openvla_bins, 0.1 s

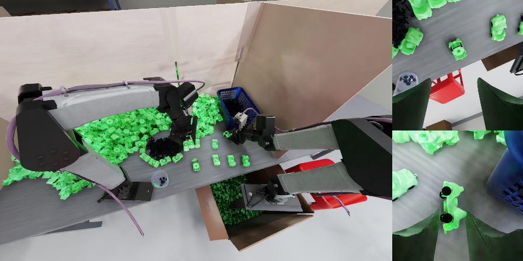R 202 32 638, -63 -15 77, 68 -59 44, 33. L -38 50 490, 27 58 77, 96 -10 -26, 64. Camera 569, -2 -61 -79

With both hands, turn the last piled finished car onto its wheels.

124 131 119 127 119 124 81 130 127 125 119 135 125 190
